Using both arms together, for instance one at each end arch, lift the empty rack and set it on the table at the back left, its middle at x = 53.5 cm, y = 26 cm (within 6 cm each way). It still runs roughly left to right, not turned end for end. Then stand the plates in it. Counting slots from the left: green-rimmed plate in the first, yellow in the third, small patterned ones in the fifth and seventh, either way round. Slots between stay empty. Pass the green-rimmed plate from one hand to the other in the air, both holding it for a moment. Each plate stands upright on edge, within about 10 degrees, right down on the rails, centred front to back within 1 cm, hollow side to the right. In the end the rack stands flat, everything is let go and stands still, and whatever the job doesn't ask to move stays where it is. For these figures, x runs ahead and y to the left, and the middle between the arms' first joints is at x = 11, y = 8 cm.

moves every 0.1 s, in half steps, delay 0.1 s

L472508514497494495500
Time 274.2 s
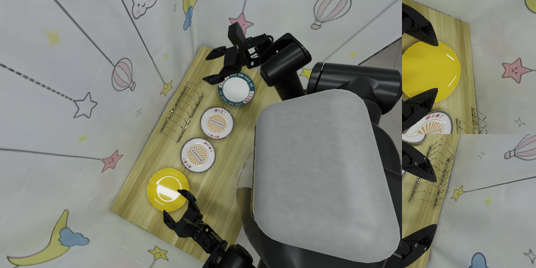C579 R498663349420559509515505599092e601653291 L464695216432558545556502583092e573626143

L447516528495488489500
L407510553497482486490e401618563
L387516562494478481490e364634598
L374512569492480481476
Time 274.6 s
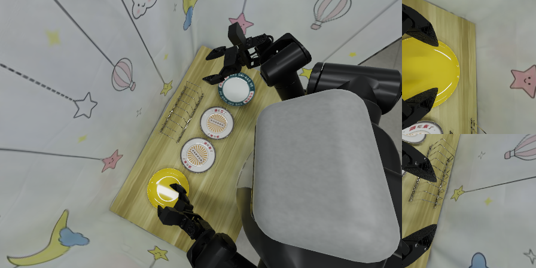C579 R498663349420559509515505599092e601653291 L450702222436570532545500589086e558643156

L374512571494478481480
L401508561497482486476
L426506547498488490484e406518576
L466508520499494494491e447506528
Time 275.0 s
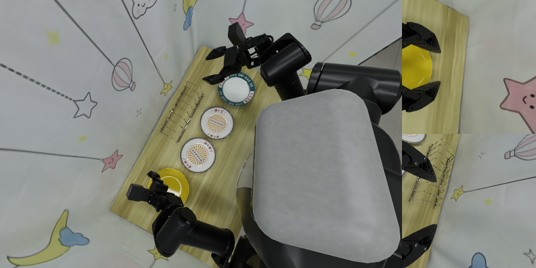C579 R498663349420559509515505599092e601653291 L431706234442579521534500594059e536657179

L484500502
L497502497
hold
hold
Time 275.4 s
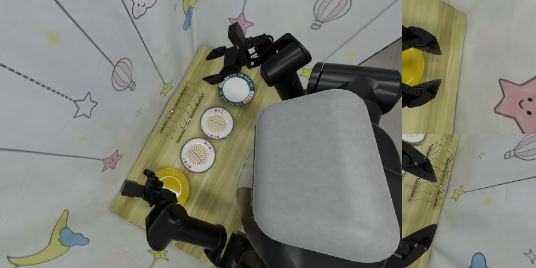C579 R498663349420559509515505599092e601653291 L429706234442579521533500594056e531658181

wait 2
L498520498
L498540498
L502550500
L504552501e486496464
L527530494e504494452
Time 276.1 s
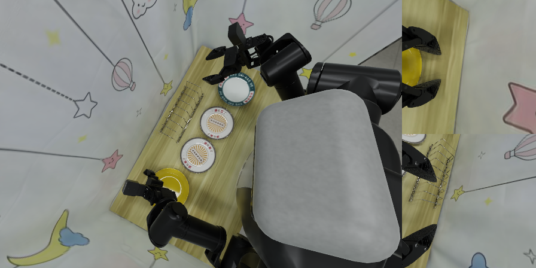C579 R498663349420559509515505599092e601653291 L427713235441578522533498594056e532657177

L551514479
L561504480
L562502482
L563504480e533482444
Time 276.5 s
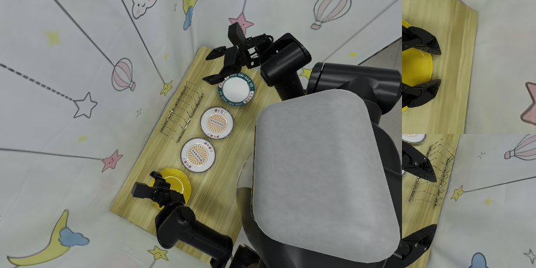C579 R498663349420559509515505599092e601653291 L437714231441578521533499594056e537655169

L561506480e525480437
L536488486
L514466499
L497452503
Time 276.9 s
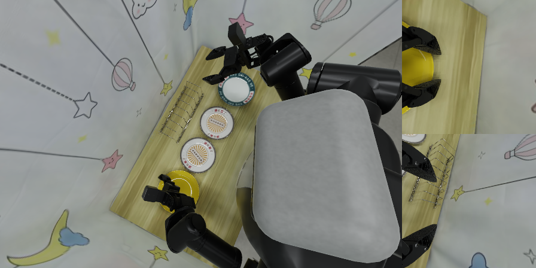C579 R498663349420559509515505599092e601653291 L445712228443579520534500594056e540653162

L491450504e478502495
L494472501e479500486
L491490496
hold
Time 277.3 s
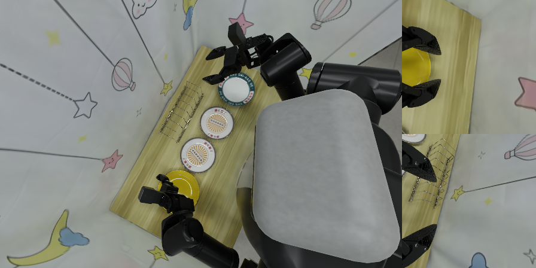C579 R498663349420559509515505599092e601653290 L444706229442579521533500594056e539653161

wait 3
R503516505497496507500 L512498524508502507500
R507534511492490512500 L525496548515506513500
R521570520485488518500e529488473 L554500576522516516500
R525584527485484526500e535486490 L563498590528520523500e527472447
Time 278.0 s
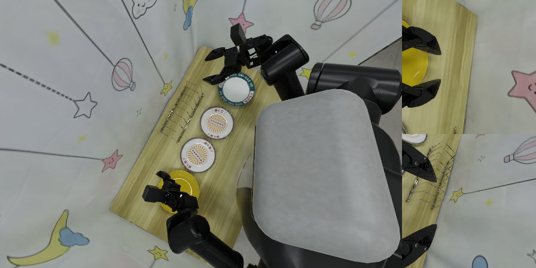C579 R497667349413549499504509599092e603652287 L446703237435569531537493593056e542651157

R539608528485484526484 L572504595526522523493e521474454
R535610519488482529484 L575510590523526521493
R536608498495490532460 L569502587523530521488
R535602482501498533461e500500510 L564502576521530522491
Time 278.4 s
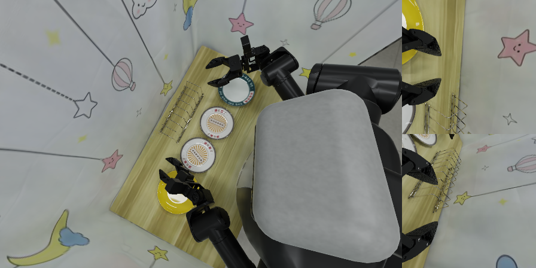C579 R503685353406530486490513599078e605651287 L456701254430550552552485584050e545647151

R525576466502506520460e517492494 L556500569518530525485
R522552460506510507463 L553500564516532525489
R508518472505506505475 L543496556513534524483
R504512489498502500487e527488510 L538496549511532522488
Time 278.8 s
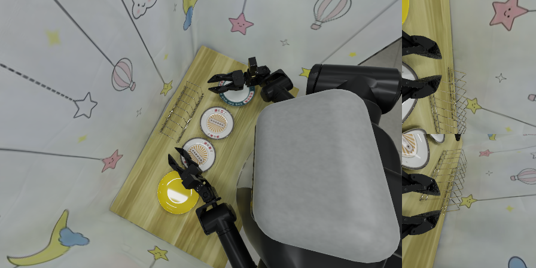C579 R508696347402517490491507599029e606651285 L466699269437528572572486568035e543648150

R502500502500500500495e535484529 L526496535508524519487
R505506493 L522500524505518513492
R501506494 L513502511501510506495
Re510496508 L505502503
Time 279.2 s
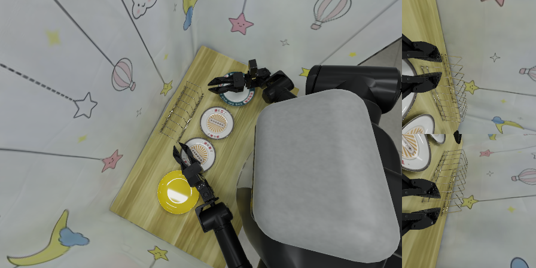C579 R508697346402517491492508599021e610649287 L471698275446517583583492555021e539649152

Re510496508 L504500501
R504504499 L505498503
L505500503
L505500503
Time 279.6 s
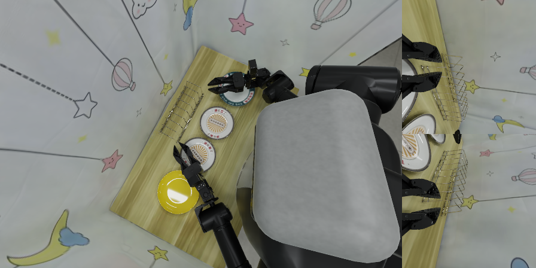C579 R508697346402517491492508599021e611649288 L471698275447517583583493555020e538649152

L505500503
L505500503
L505500503
L505500503
L505500503
L502500502
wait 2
R484502493 L490504512
R468506485 L482508522
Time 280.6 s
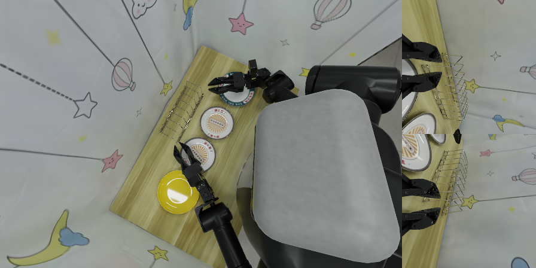C579 R507698346402518491492508599021e611649289 L471698276447517583584493554020e538650153

R453506484e500500518 L476508530
R450504487e505498530 L477508534
R458506487 L478506531
R459508491 L482506529
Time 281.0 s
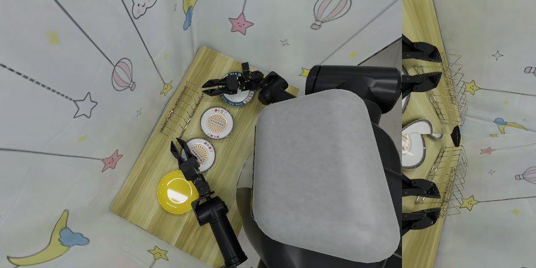C579 R500699344402517491492508599021e610649291 L466700282447517583584493554020e536652158

R473502500500500500480e498500519 L489504517500500500479
R490498500500500500480e508496517 L497502505500500500479
R502502498500500500487 L502502500500500500487
hold
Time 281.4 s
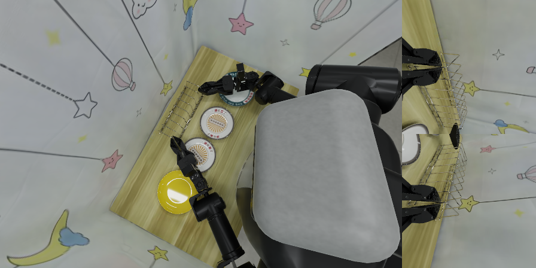C579 R495699343402517491492507599003e610649294 L465700285447516583584493554002e534654161

hold
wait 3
R496486499 L498488500
R494472501 L495474503
R496476501e521488520 L497476503
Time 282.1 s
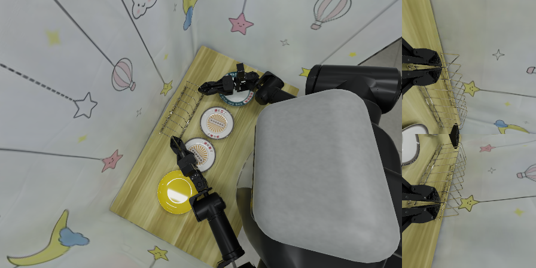C579 R495698344402518492493509599003e611649294 L464699285447518583584493554002e534653160

R496484501e515490521 L498484500
R497496497 L500496498
R498496498 L498496498
R498494498 L498496500
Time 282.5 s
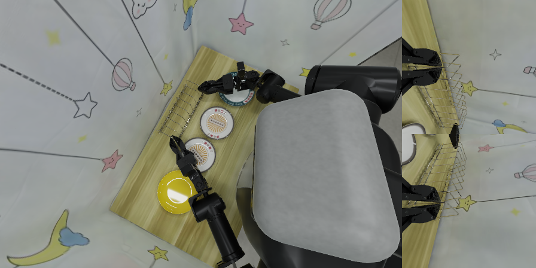C579 R495696344402517491493508599003e613647296 L464697285447517583584493554002e535653159

R498494498 L498496500
R498496498 L498496500
R498496498 L498496500
R498496498 L498496500
R498496498 L500496500
R498496498 L500496500
R498496500
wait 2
R498472498 L498472498
R497448497 L497448497
R484448467 L484448467498484502498
R472466437e530480497 L471466433496470501498
R463486416e523486495 L462488412494464501498
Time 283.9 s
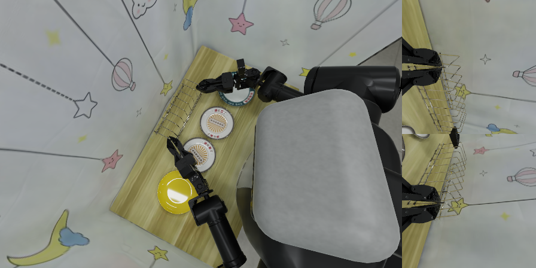C579 R491688338402517492493508599003e617645294 L461688278438518577577494563002e538651155

R461498406 L456500405495462503498
R458502405 L456504403494460501498
R457498407e500502490 L456502405494462501498
R455496410e498500502 L456500405495464503498
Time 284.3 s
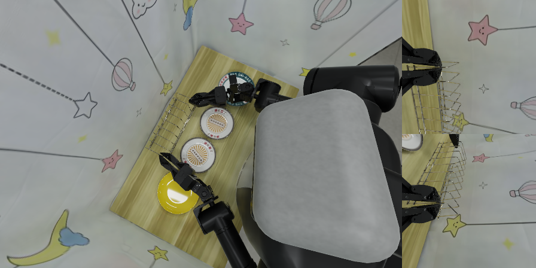C579 R482687319402517492494508599003e618644290 L451688258419519556557498582002e545648152

R456498405 L458502403495464503498
R454498406 L458502405496466501498
R453496408e483512496 L456500405496468501498
R453496408500498500498e481512506 L456500405497470503498
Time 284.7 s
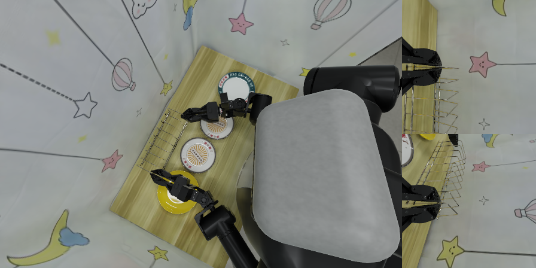C579 R475688303402518492493508599003e616646288 L443688241409519536537502593002e549646151

R454496406 L458500405497472503498
R454498406 L458502405496476501498
R454498406e466518493 L459502407496478501498e492494481
R459514417e461520511 L463514418497482503498e484496485
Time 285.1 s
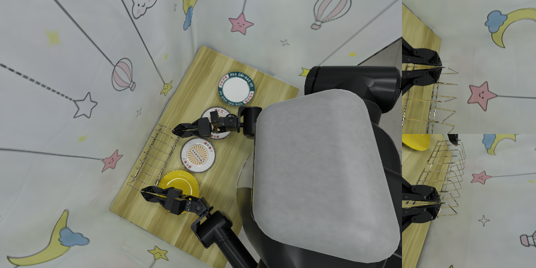C579 R464687283402518492493507599003e610649286 L434688219403519515516504599002e551646150

R465530426 L468530431497488503498
R479548453 L482550457
R491554477e466514520 L490554482
R496546493e473510537 L498548498
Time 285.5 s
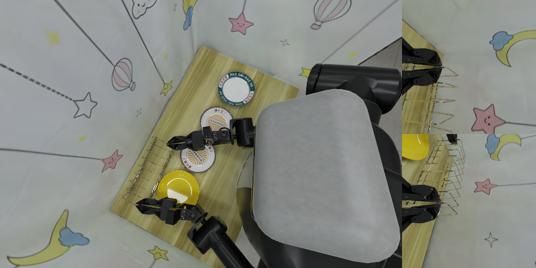C579 R460695273402517491492508599003e603652287 L429696209402518509511506599002e548646150

R497534497 L500538502
R498518498 L501518504
R502512500 L503514503e491500496
R502510500500500498514 L504512501499502496514e490498490
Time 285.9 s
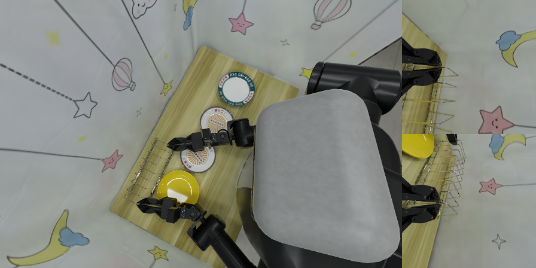C579 R459698273402516491492507599003e600653291 L429699209402517509510505599002e547647152

R502510498500500498513 L504510499499502496509
R502506500500500498510e495500524 L502506500500500498506
R500504502e495500526 L502504498
R499502504 L502506498
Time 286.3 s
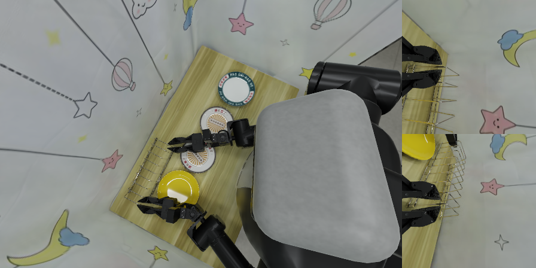C579 R459699272402517490491508599014e600653292 L429700209402518510511505599010e546647151

L502506498
R501504506 L502504498
R501504506 L502506498
R499504506 L502506498
R499504506 L502506498
R501504506 L502506498
R501504506 L502506498
R501504506
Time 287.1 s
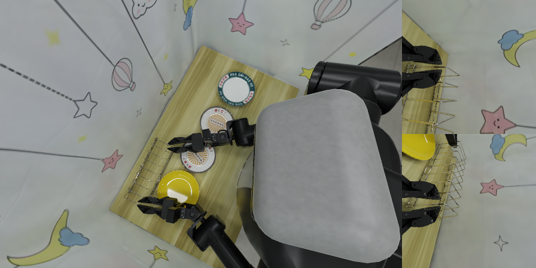C579 R459699272402517490491508599014e600653294 L429700209402518510511505599010e546647151

R501504506
R501504506
R501504504
R501504504
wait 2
R530498506 L529494500
R559492509504500499500 L559488497502500498500
R590492529518504490500 L558492514514500480500
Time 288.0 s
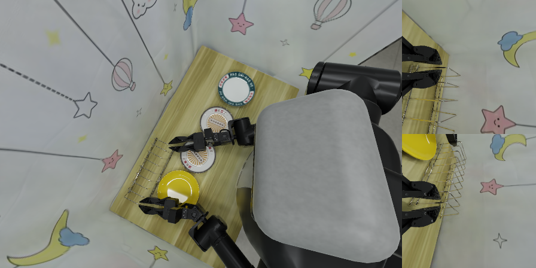C579 R465699274402518491492506599014e606650296 L435699208402519509510505599010e549645149

R605492546533508482500 L541494526523498464500
R608490554541510481500 L529480537529500463500
R608492554540508479500 L528478535529500465500
R608494554539508475500 L536482535531500466500
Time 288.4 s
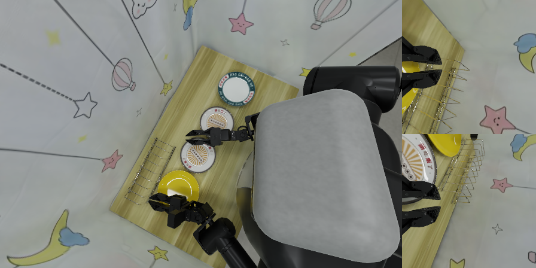C579 R487699285406533505497479598014e623639302 L443700215412545515508483598010e554641145

R607498556541508474500 L542482534531500466500
R608498554539508475500 L554484533532502468500
R611504557539508473500 L558482532534502470500
R611506557537506471500 L572486531534502470505
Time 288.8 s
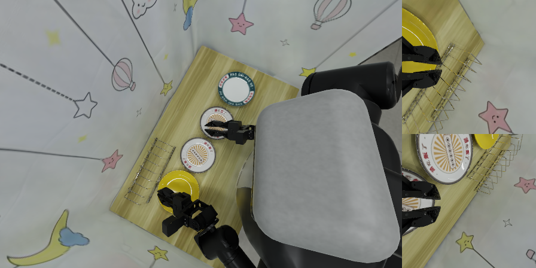C579 R509700298415547523496450587014e635625306 L455699223426561529500457590010e558636141

R611508557537506471500 L576484530535502472505
R612510559539506471505e536444486 L591488531539504471506
R612514559536506469505e532450479 L595486530539504471500
R614516561536508467505 L607490528537502473506
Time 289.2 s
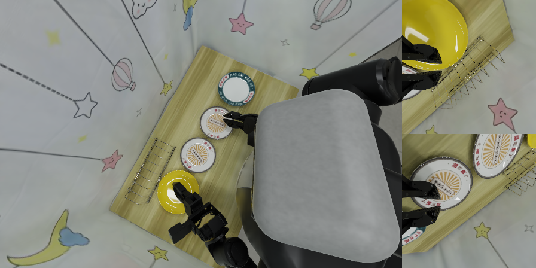C579 R532702311428555542486429569017e642614306 L474696231441564549489434574015e565627136

R614516561536508469500 L611488529538502475505
R612516559536508469500 L625492529539504473506
R613522559536508467500 L625490528540504477500
R585518543525506476500 L602498518529502481500e530452495
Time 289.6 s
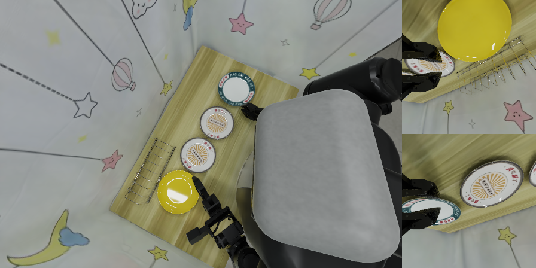C579 R556706325443555561472417549019e645608303 L497692238452555569478417551021e572615133

R564514529516504482500 L578504511517502486500e523468503
R530504516510502492500 L536500506509500494500
R509502504 L512502499
hold
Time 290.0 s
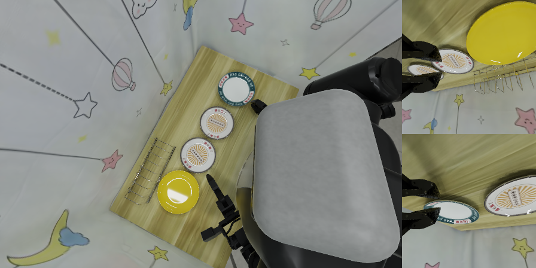C579 R564708329449554567466416543019e646608301 L507693239456552573474415545022e575610132

hold
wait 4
R489512513
R477524528500498500500
R472528533
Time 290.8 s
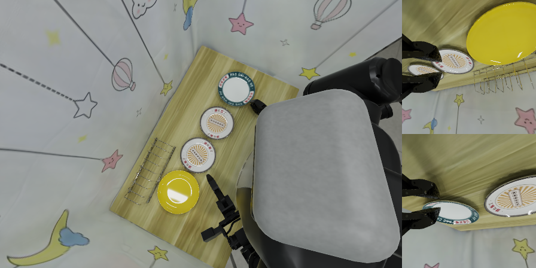C579 R562710331449554566466416543020e645610301 L507693239456552573474415545022e575610132

R475526534
R485514518500500500481
R497502505500500500481
R503502497498500498488
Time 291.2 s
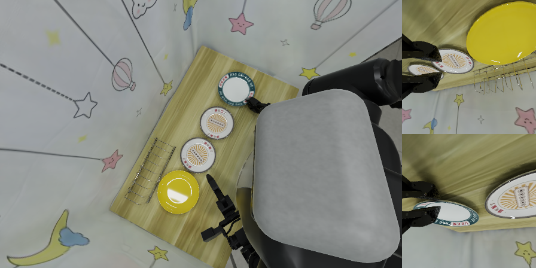C579 R558713335448554566466416542005e643613303 L507693239456552573474415545022e575610132

hold
R500486500
R498472502
R497478503
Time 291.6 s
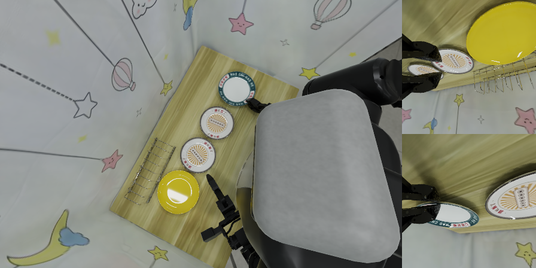C579 R559711335449555566465417543005e643612303 L507693239456552573474415545022e575610132

R498490500
hold
hold
R497496503
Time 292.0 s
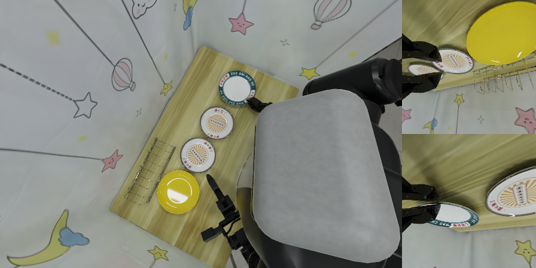C579 R559710335449555566466417543005e644611304 L507693239456552573474415545022e575610132

R497496503
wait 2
R480488476501488504496
R462478451501476506496
R445472418499462506496
R433466400499454506496
R427472391499452504496
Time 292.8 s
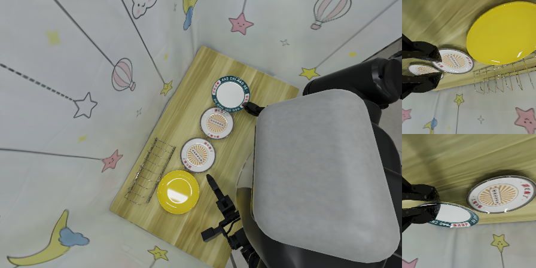C579 R548704321431552551459414532005e642610311 L507693239456552573474415545022e575610132

R425474392498452502496
R425480392498452500496
R423482392498452500496
R423486392500452500496
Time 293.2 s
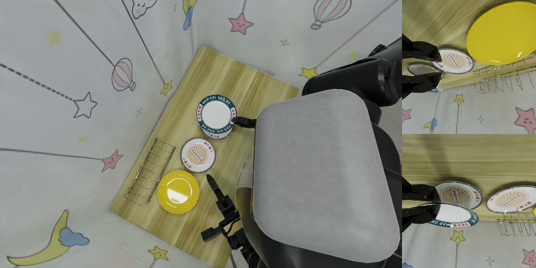C579 R533700298418552523450415516005e637614319 L507693239456552573474415545022e575610132

R421488395502452500496
R422492397502454498496
R423496400502454498496
R436496424502464498496
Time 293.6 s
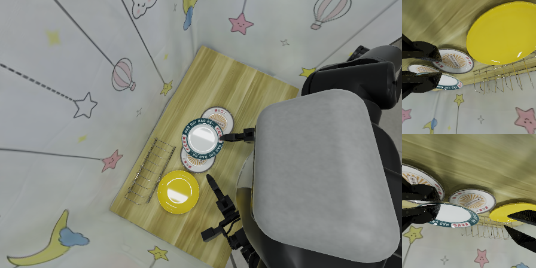C579 R518699275417555493445416497005e630621324 L507693239456552573474415545022e575610132

R450496450502476500496
R474496473500488502496
R489496494
R500500498
